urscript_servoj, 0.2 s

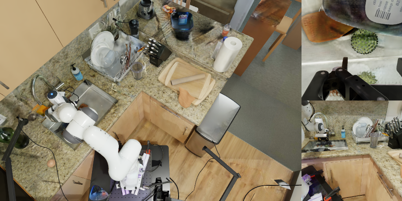R joints 60 46 -10 -91 11 146 -6, 465 566 116, 11 12 -99, -75 66 0, 80. Camera -203 -154 1617, 45 0 -89, 0 -100 0
servoj([1.0414, 0.8102, -0.1789, -1.5936, 0.1957, 2.5505, -0.0989])
rq_move(25)

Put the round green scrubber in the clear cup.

servoj([1.0093, 0.9438, -0.1522, -1.5135, 0.2180, 2.6210, -0.1235])
rq_move(26)
